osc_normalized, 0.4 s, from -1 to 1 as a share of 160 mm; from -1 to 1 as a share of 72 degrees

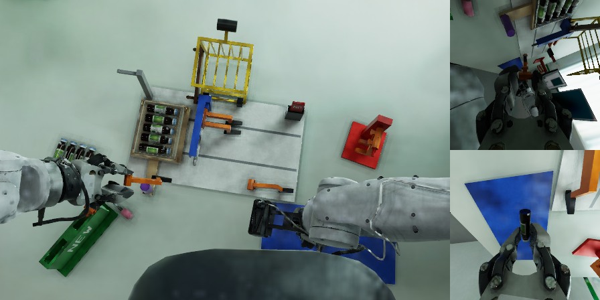R 257 -160 49, -1 7 -100, 98 -19 -2, 17. L 335 193 169, 18 -63 -76, 93 -15 34, 22. Camera 183 5 1028, 24 0 -97, 0 -100 0

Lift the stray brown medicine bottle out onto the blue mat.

[-0.046, -0.064, -0.157, -0.009, -0.012, 0.059, 0.95, 0.000, 0.000, 0.000, 0.000, 0.000, 0.000, 0.86]
